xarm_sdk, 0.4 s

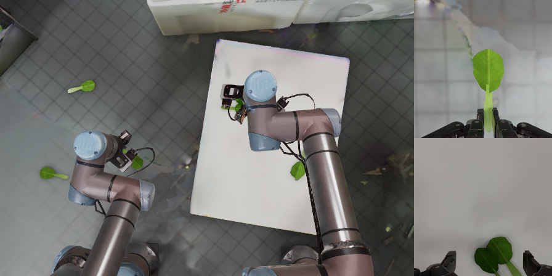R 543 -98 121, -1 0 -100, -76 65 0, 87. L 397 333 67, -1 0 -100, -73 69 0, 13. Camera 381 -3 1340, 4 4 -100, 2 -100 -4
right.set_servo_cartesian([542.9, -98.0, 121.1, 179.8, -0.4, -130.5])
right.set_gripper_position(845)
left.set_servo_cartesian([397.0, 333.3, 66.8, 179.7, -0.2, -133.3])
left.set_gripper_position(126)

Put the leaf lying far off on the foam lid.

right.set_servo_cartesian([446.4, -239.1, 116.2, 180.0, -0.2, -173.4])
right.set_gripper_position(850)
left.set_servo_cartesian([397.0, 333.2, 66.8, 179.7, -0.2, -133.2])
left.set_gripper_position(0)
